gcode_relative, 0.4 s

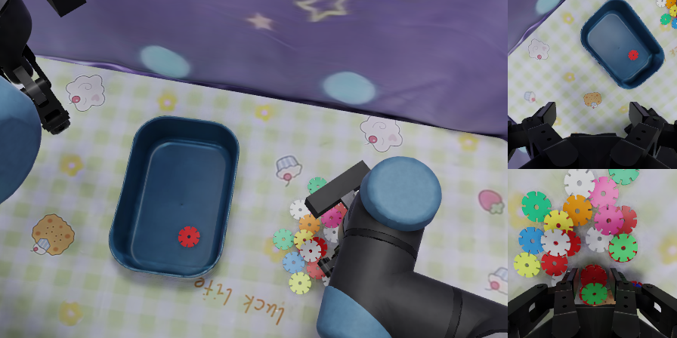R 269 -156 22, 0 0 -100, 67 -74 0, 37. L 326 230 311, -1 1 -100, -68 -73 0, 85. Camera 79 -35 802, 37 5 -93, 13 -99 0

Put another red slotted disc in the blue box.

T1 G91 G1 X0.0 Y0.0 Z0.0 A0.0 B0.0 C0.0 S30.1
